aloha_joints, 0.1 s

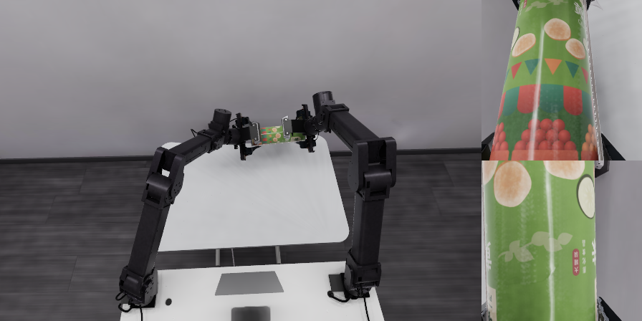R joints 4 125 100 -36 -20 -89, 524 -207 126, 36 37 -85, 91 5 41, 69. L joints -25 139 104 -2 35 59, 518 -58 120, 31 -80 -52, -89 -5 -46, 69. Camera -83 7 976, 51 0 -86, -4 -100 -2
[-0.440, 2.430, 1.823, -0.036, 0.613, 1.030, 0.78, 0.077, 2.189, 1.744, -0.634, -0.347, -1.557, 0.78]

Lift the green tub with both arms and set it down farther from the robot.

[-0.441, 2.547, 2.033, -0.146, 0.601, 1.010, 0.66, 0.051, 2.316, 1.946, -0.748, -0.362, -1.588, 0.66]
